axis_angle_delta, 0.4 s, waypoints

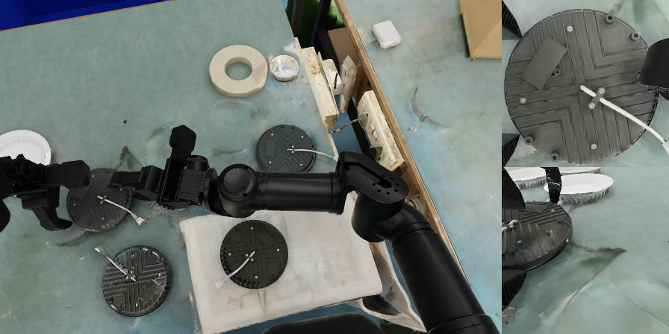R 497 273 42, 31 74 -60, -23 -55 -80, 64. L 502 410 1, 0 -10 -100, -99 11 -1, 94. Camera 155 54 889, 36 -9 -93, -23 -97 0

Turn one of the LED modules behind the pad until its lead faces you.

right position: -1.5 1.1 0.2; rotation: 0.91 -0.38 0.17 0.6; gripper: 6.2
left position: 1.1 -1.4 -0.6; rotation: 0.02 0.02 -1.00 10.7
